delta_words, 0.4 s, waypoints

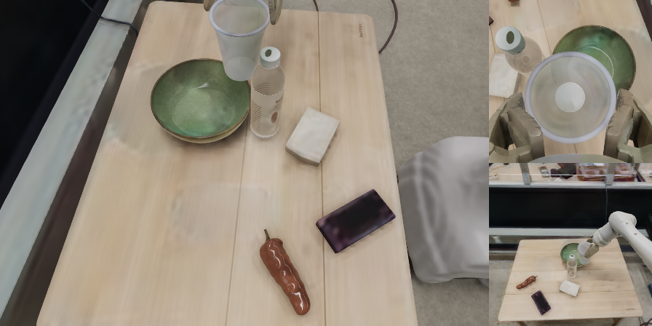R -4 351 463, -18 87 -47, -94 0 35, 103. Camera 554, 0 89 46, 100 0 0

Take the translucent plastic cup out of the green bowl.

R right 150 down 9 away 66 tipaway 0 close 3
